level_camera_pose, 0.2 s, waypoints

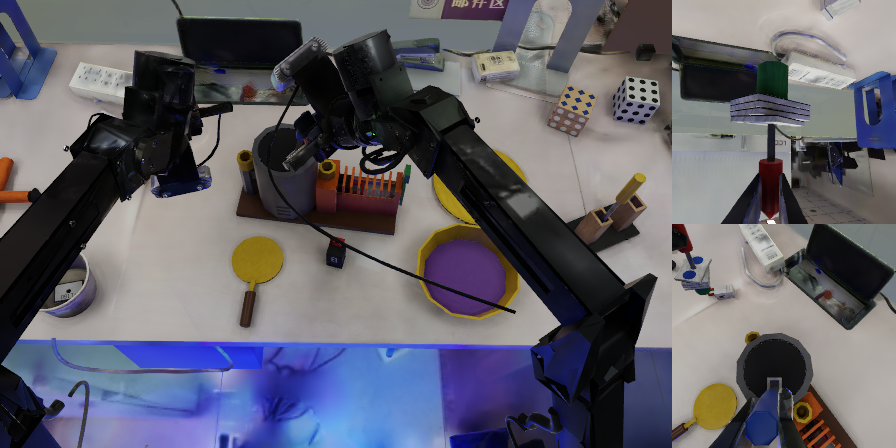R -32 605 471, -54 68 49, 67 -1 74, 15. L -221 612 506, -20 63 75, -97 -1 -26, 15. Camera 840, 1 88 47, 100 -1 0
R492651368446568549567499574015 L445653376480563575403499474015

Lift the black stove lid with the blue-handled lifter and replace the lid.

R492653367444565551567499574000 L445653376480563575403499474000
